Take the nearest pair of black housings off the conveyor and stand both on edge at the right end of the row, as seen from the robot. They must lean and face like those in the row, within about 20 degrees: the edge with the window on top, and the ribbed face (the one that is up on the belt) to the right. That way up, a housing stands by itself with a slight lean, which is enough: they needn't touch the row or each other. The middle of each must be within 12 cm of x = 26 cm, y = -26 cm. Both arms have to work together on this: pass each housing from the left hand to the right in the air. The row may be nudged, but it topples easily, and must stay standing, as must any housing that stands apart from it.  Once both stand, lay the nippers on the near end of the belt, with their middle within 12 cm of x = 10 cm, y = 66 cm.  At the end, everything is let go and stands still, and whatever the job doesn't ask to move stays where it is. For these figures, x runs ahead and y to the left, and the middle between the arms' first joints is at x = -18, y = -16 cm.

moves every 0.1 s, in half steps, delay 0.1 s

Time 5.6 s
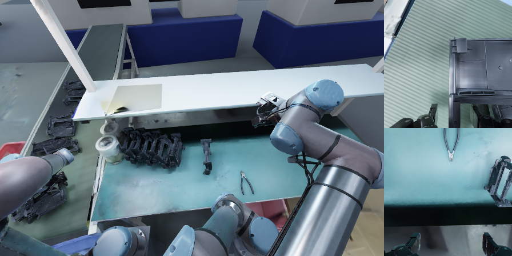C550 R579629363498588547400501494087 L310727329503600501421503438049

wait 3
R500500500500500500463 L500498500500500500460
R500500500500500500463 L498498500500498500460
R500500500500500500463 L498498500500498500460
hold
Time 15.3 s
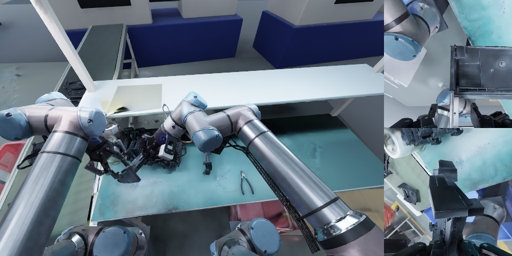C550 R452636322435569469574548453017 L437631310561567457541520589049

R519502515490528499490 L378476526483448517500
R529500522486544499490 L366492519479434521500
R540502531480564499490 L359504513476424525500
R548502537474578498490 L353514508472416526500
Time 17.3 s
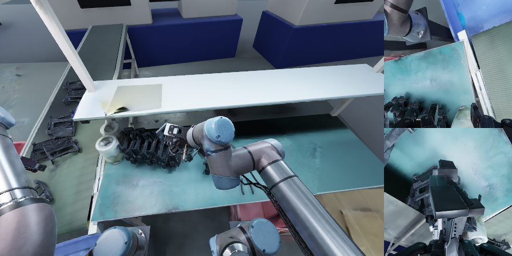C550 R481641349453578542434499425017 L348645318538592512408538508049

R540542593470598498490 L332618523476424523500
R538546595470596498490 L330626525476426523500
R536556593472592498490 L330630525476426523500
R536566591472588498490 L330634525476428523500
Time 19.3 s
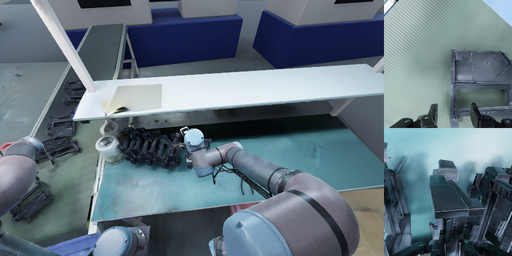C550 R496697376492591542401490503017 L283708328500600500440500420049

R502504500
hold
hold
hold
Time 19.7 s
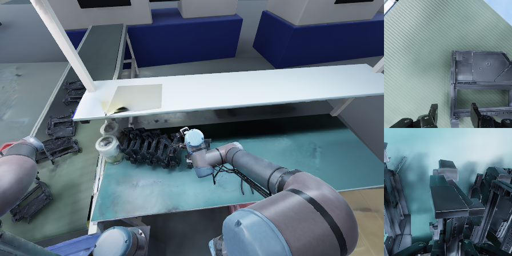C550 R496698376492591542401490503017 L283709328500600500440500420049

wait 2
R500502500
R500504500
R500506500
R500506498500498498490
R500506498
R500506498
R500506498
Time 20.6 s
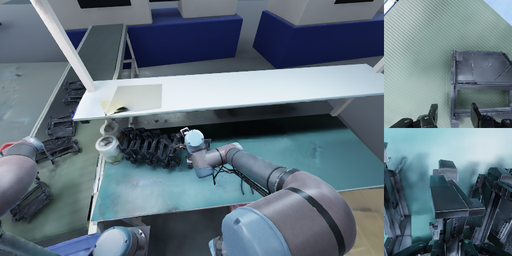C550 R497699376493591542400491503017 L283709328500600500440500420049

R500506498
R500508498
R500508498
R500508498
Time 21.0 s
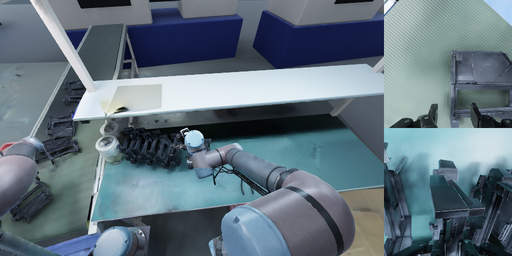C550 R497699376493591542400491503017 L283709328500600500440500420049

R500508498
R500508500
R498508500
R498506500
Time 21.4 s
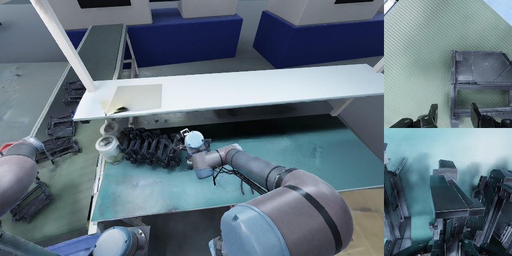C550 R497700376493591542400491503017 L283709328500600500440500420049

R498506500
R498506500
R500506500
R500508500
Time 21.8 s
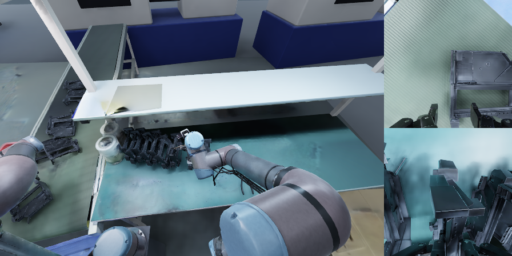C550 R497701376493591542400491503017 L283709328500600500440500420049

R500508500
R498508500
R498506500
R498508498
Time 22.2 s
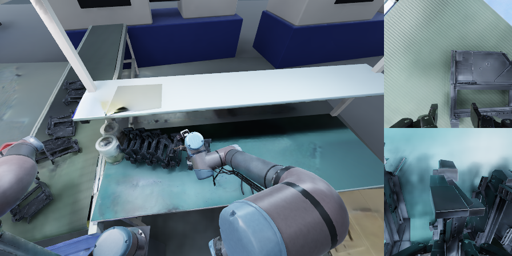C550 R497702376493590542400491503017 L283709328500600500440500420049

R500500500
hold
R500498498
R500496498
R500494498
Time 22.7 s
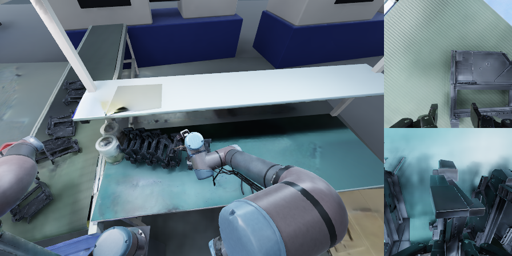C550 R497702376493590542400491503017 L283709328500600500440500420049

R500492500
R498492502
R498492502
R498492502
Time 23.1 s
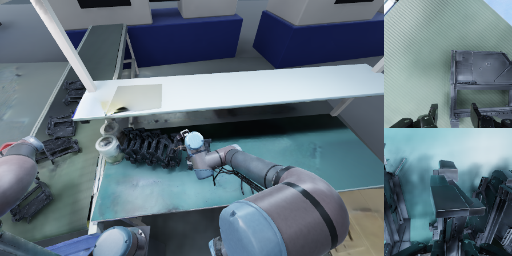C550 R497702376493591541400491503017 L283709328500600500440500420049

R498494502
R498494502
R498496502
hold
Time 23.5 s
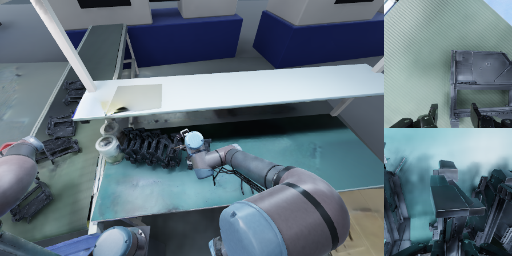C550 R497701376493591542400491503017 L283709328500600500440500420049

hold
hold
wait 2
R500500498500500500525 L496510502500502498500
R500500500500500500525 L494518502502502494500
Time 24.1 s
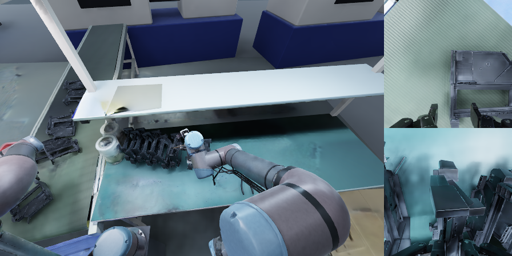C550 R496701376493591542400491503017 L283709328500600500440500420049

R502500500500500500525 L490542501505502486500
R502500500500500500525 L488566501505502480500
R502500500500500500524 L490582501505502478500
R502500500500500500508 L492592501505502480500
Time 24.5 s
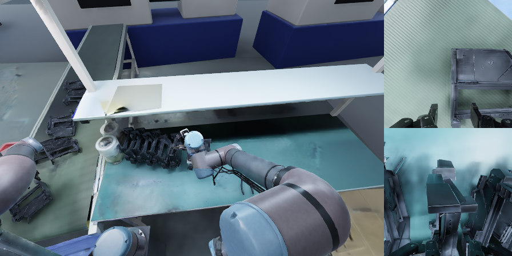C550 R496701376493591542400491503037 L282713328504600502439504421049

R502496498 L496588502505502486500
R500490498 L500580500503502490500
R500472496 L502568500
R500458496 L504562500
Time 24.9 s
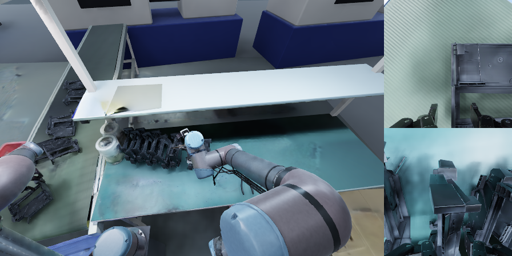C550 R497700376493591542400491503042 L282722329511599504439510421049

R500434494 L506554498
R499418492 L506548498
R501396484 L506540498
R501380478 L506532498
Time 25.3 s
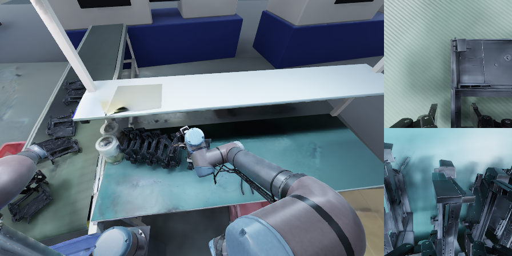C550 R497694375493591542400491503042 L282728329512599504439510421049

R502374474 L504522498
R502370470 L504516500
R502390474 L502510500
R502410476 L502508500
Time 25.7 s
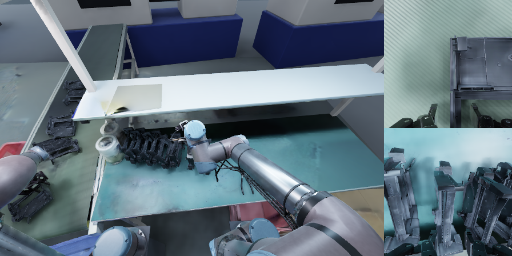C550 R497679372493591542400491503042 L282731329512599504439510421049

R501440484 L502506500
R501464490 L502506500
R500480494 L502504500
R500490498
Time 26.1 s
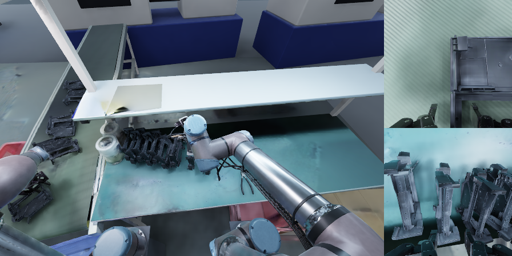C550 R497671370493591542400491503042 L282732329512599504439510421049

R500494500
hold
hold
hold
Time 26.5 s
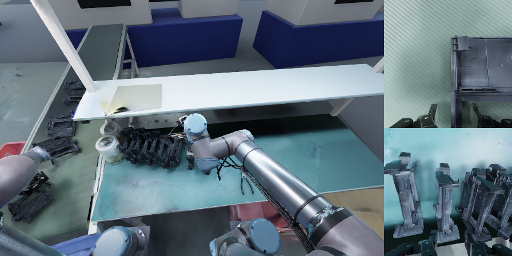C550 R497669370493591542400491503042 L283732329512599504439510421049

hold
R498504500
hold
R500504500
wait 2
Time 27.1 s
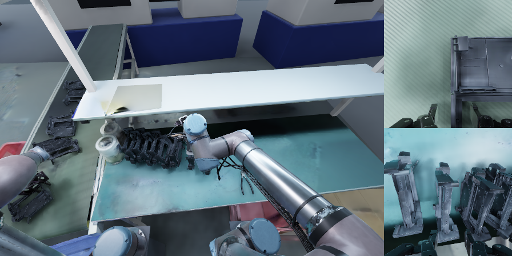C550 R497670370493590542400491503042 L283732329512599504439510421049

hold
hold
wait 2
R500498500500500500508 L500498500500500500460
R500498500500500500508 L500498500500500500460
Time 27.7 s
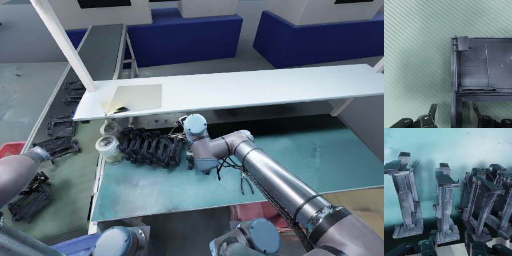C550 R497670370493591542400491503042 L283732329512599504439510421049

R500498500500500500508 L500498500500500500460
R500498500500500500508
R498498500502500500505 L500500500500500500460
L500500500500500500474
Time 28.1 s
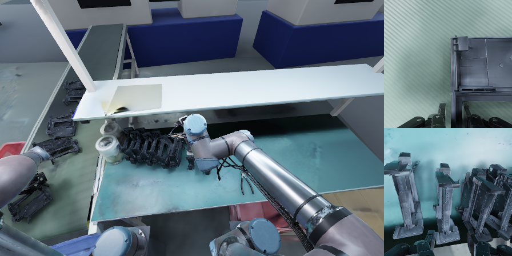C550 R497670370493591542400491503050 L283732329512599504439510421021

L500500500500500500485
L500500500500500500485
L500494500500500500485
L498488500
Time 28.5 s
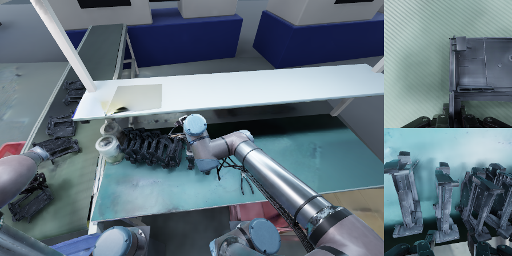C550 R497670370493590543400491502050 L283732329512599504439510421016

L496466498
L496446498
L498414496502502500490
L502388494502506498490
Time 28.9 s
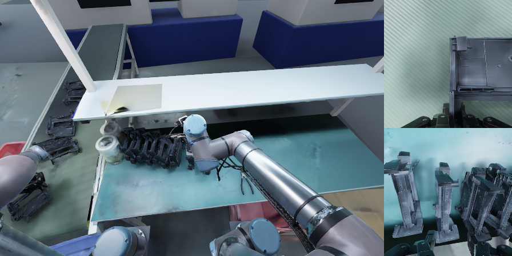C550 R497670370493590543400491503050 L283728329512599504439510421016

L515358491504510496490
L527338492506514496490
L545324489508522495490
L559316486510526493490
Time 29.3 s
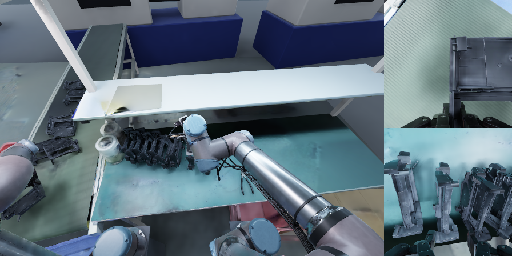C550 R497670370493590543400491503050 L284713328514599505436512424016

R498496498500494500500 L579318481515534491490
R496492496502488500500 L596322478517540489490
R487482485508472501500 L616332475519546487490
R479474479514458501500 L632340473521552485490
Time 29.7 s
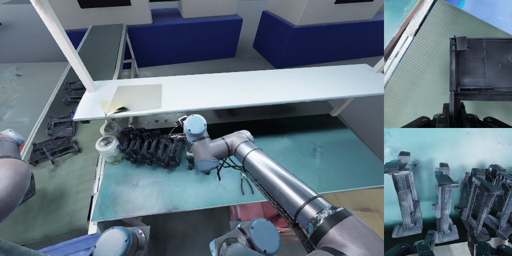C550 R497669369492590542400491500050 L293691326518598508427519434016

R472462468522440501500 L646348471521556483490
R464454462526426502500 L656356470523560481490
R461446455530418502500 L662360469523562481490
R457444451532412502500 L665362467525564482490
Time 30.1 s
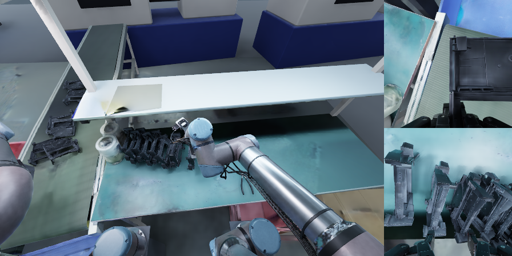C550 R494666366481587546403491477050 L309672323527596511416529454016

R455442449532410502500 L667364467525564482490
R455440449532408502500 L667366467525564482490
R455440447532408502500 L669372467525566482490
R455440447532408502500 L668378469525566482490
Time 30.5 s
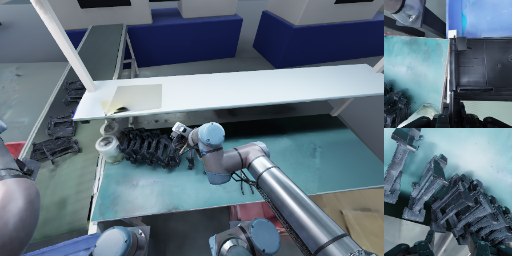C550 R488659360463581546418496442050 L329656319537592512410539481016

R455440447534408502500 L668388471527568480490
R455440447534406502500 L668398471527570480490
R455440447534406502500 L670414473530572478490
R457440445534406502500 L672426475530574478490
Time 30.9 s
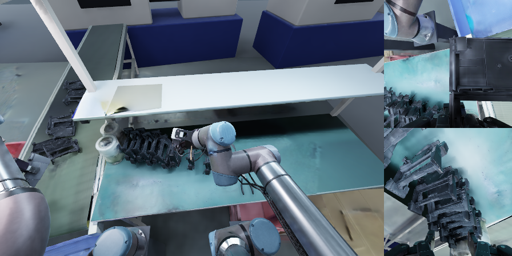C550 R483652354446575538447505415050 L350642315548587510412547511016

R457438447534408504500 L674444477530578478490
R457438445532408504500 L676460477532580476490
R457438445532408504500 L678476480532584476490
R457438445532408504500 L678486480532584474490
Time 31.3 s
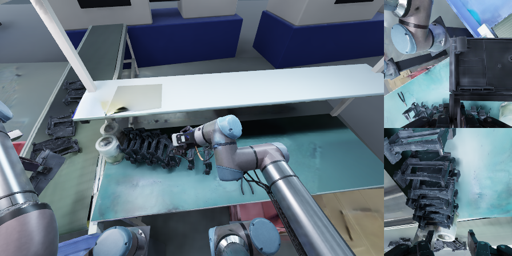C550 R478645347433570524483517403050 L371634313558582503426551544016

R457438447532408504500 L680498482534586474490
R457438447532408504500 L680506482534588474490
R459440447532408504500 L680510482534588474490
R457440445532406504500 L678514482534590474490
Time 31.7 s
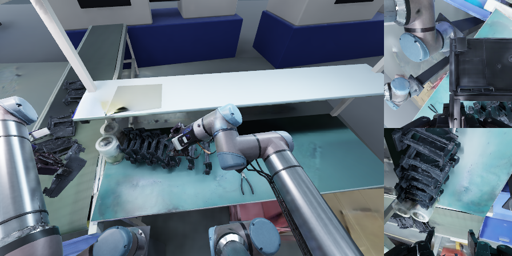C550 R473638340426567505520529407050 L392633311565575492453549573016

R459440445532406504500 L678516482534590474490
R460440443532406502500 L678516480534590474490
R461444447530412502500 L678518480534590472490
R465448452528418502500 L678518480534590472490
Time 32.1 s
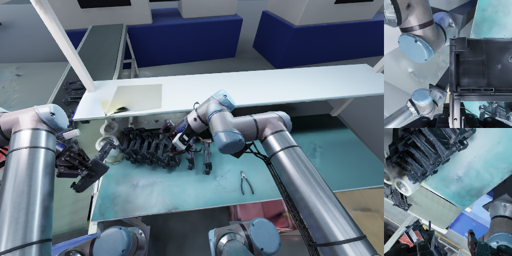C550 R468631334428567485553541426050 L414635309567571477489540591016

R473460460522434501500 L667516483532584474490
R478470470518448501500 L655516484530578476490
R485480481512466501500 L625512486523562481490
R491488489506480500500 L597510488519548485490
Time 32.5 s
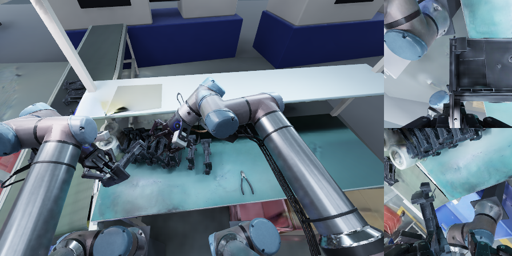C550 R464625329434569471572548449050 L434637307563568463526527593016

R494494494504490500500 L563506492513532491490
R498496498 L538504496506518494490
L520502499504510496490
L510502501
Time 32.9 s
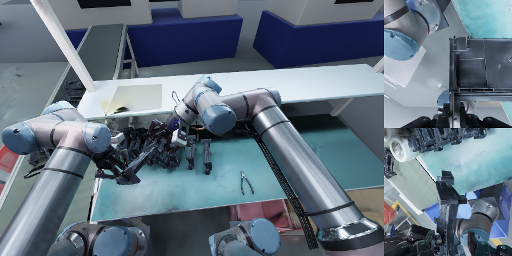C550 R463624328435570469575549454050 L443638306560567457541520589016

L504502500
hold
hold
hold
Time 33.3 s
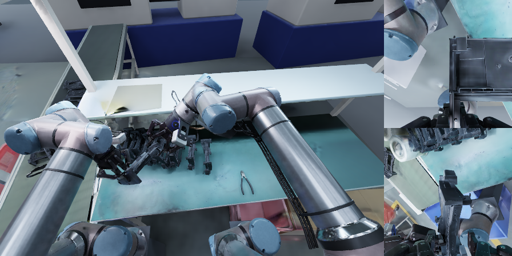C550 R463624328436570469575549455050 L444638306560567456543519588016

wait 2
R496506498
R492512493
R483526487498500500500
R473538480
R466548476496502502500
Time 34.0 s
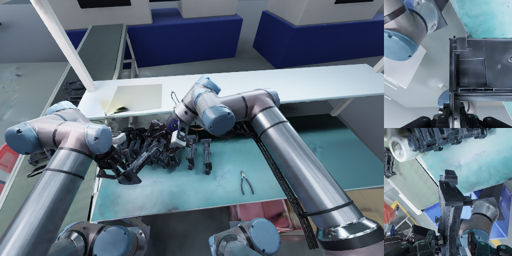C550 R462626327436570469575549455050 L444638306560567456543519588016

R460554473
R460552473
R460550475
R463544478
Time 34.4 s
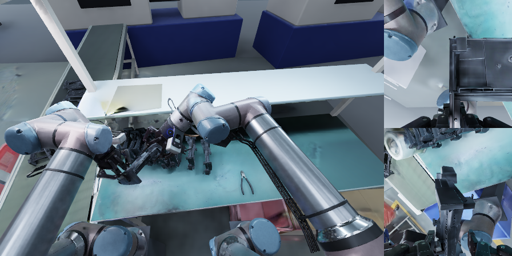C550 R458632324435569468574549454050 L444638306560567457543519588016

R465538482
R473530484
R479524489
R487516491
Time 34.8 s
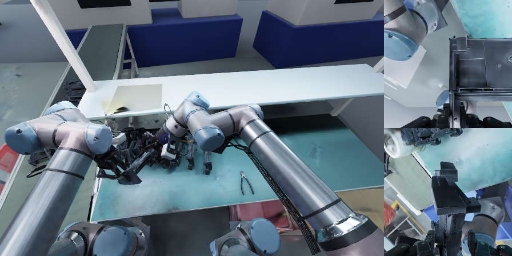C550 R454636322435569468574549454050 L444638306560567457543519588016

R492510495
R496506498
R498504498
hold
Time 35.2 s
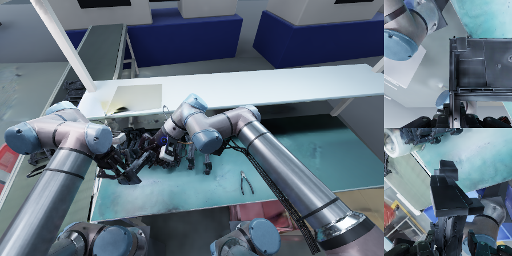C550 R453637322435569468574549454050 L444638306560567456543519588016

R500502498500500500460
R500500500500500500460
R500500500500500500460
hold
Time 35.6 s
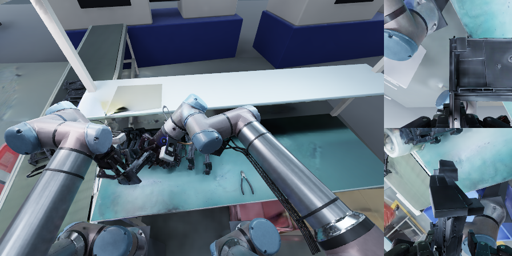C550 R453638321435569468574549454046 L444638306560567457543519588016

R500500500500500500460
R500498500500500500472
R500498500500500500483
R500498500500500500483
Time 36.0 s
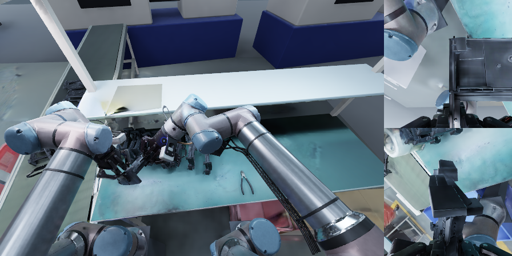C550 R453638321435569468574549454017 L444638306560567457543519588016

R500500500500500500483
hold
L500500500500500500534
L500498500500500500534
L500498500500500500534
